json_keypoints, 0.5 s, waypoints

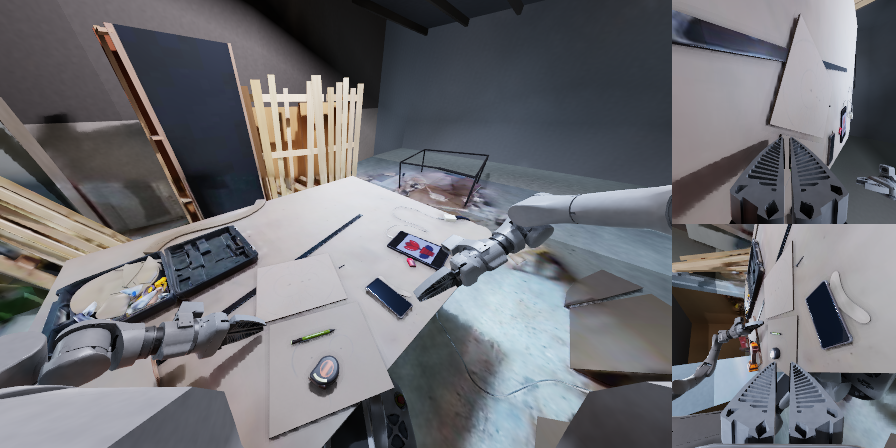R 227 -213 146, -25 83 -50, 14 -48 -86, 23. L 197 263 41, 47 -59 -65, 41 -51 76, 9. Base. Camera -114 28 612, 84 0 -55, 0 -100 -1
{"right": {"points": [257.0, -312.4, 206.2, 224.2, -202.8, 164.1, 230.3, -223.6, 127.0]}, "left": {"points": [140.0, 334.2, 119.6, 202.7, 255.9, 52.1, 190.9, 270.6, 30.3]}, "base": [0.0, 0.0, 0.000]}

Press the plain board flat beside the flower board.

{"right": {"points": [256.8, -312.4, 206.1, 223.9, -202.7, 164.3, 230.1, -223.8, 126.7]}, "left": {"points": [145.2, 336.2, 95.3, 207.5, 257.7, 27.7, 195.3, 272.7, 5.4]}, "base": [-0.2, 0.0, 0.000]}
